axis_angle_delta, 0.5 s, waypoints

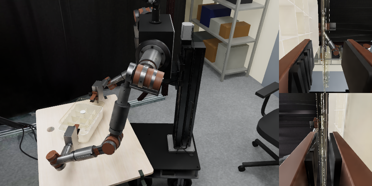R 496 -75 100, 25 97 -1, 0 -1 -100, 10. L 532 236 116, -7 -100 0, -1 0 100, 26. Base. Camera 134 1371 1153, 2 -83 -56, -100 -2 0

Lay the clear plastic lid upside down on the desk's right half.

right position: -0.1 -0.3 0.9; rotation: 0.45 -0.71 0.54 0.3; gripper: 0.0
left position: 0.0 0.4 0.4; rotation: 0.57 0.05 -0.82 0.3; gripper: 3.3
base: 0.0 0.0 0.0
